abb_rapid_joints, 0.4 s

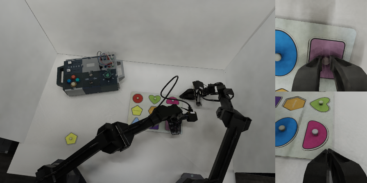R joints -18 65 -30 51 87 -131, 501 -272 16, -7 85 -52, 100 8 -1, 0. L joints -56 63 -47 -5 67 29, 321 -214 20, -2 -14 -99, -99 -11 3, 12. Camera 61 -32 934, 44 3 -90, 9 -100 1
T_ROB_R: MoveAbsJ [-18.4,65.5,-30.4,51.4,87.3,-130.9], vmax, fine, tool0;
T_ROB_R: g_MoveTo 0.0;
T_ROB_L: MoveAbsJ [-56.3,63.2,-46.5,-4.7,66.8,28.7], vmax, fine, tool0;
T_ROB_L: g_MoveTo 11.5;

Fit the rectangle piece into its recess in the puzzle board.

T_ROB_R: MoveAbsJ [-18.4,65.7,-29.8,50.9,86.6,-131.2], vmax, fine, tool0;
T_ROB_L: MoveAbsJ [-56.3,63.5,-46.4,-4.8,66.8,28.6], vmax, fine, tool0;
T_ROB_L: g_MoveTo 32.1;
